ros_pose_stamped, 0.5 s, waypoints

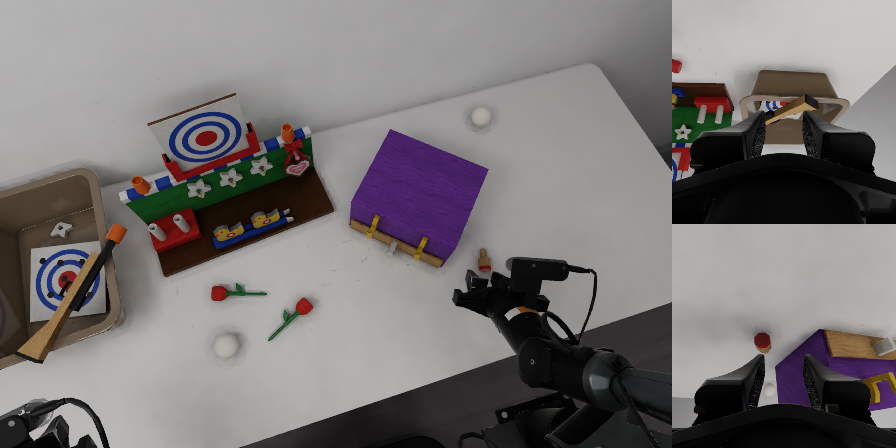R 245 -303 62, 67 -15 -73, 33 94 12, 38. L 200 331 209, 61 13 -78, -17 98 3, 32. Camera 130 -7 767, 37 -11 -92, -30 -96 0
right_pose: {position: {x: 0.2446, y: -0.3026, z: 0.0615}, orientation: {x: 0.178, y: 0.912, z: -0.008, w: 0.369}}
right_gripper: {position: 0.0378}
left_pose: {position: {x: 0.1997, y: 0.3311, z: 0.2089}, orientation: {x: -0.077, y: 0.940, z: 0.042, w: 0.331}}
left_gripper: {position: 0.0322}

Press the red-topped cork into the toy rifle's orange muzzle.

right_pose: {position: {x: 0.2445, y: -0.3260, z: 0.0443}, orientation: {x: 0.157, y: 0.911, z: -0.065, w: 0.377}}
right_gripper: {position: 0.0380}
left_pose: {position: {x: 0.1997, y: 0.3311, z: 0.2090}, orientation: {x: -0.078, y: 0.940, z: 0.042, w: 0.331}}
